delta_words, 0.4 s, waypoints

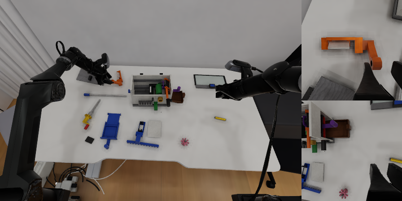R 280 480 337, -24 89 38, 97 26 1, 19. L -224 618 539, 51 85 13, 25 0 -97, 36. Camera 684, 0 84 54, 100 0 0

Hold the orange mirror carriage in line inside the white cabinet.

R tipaway 0 close 1 L right 12 down 22 away 4 tipaway 0
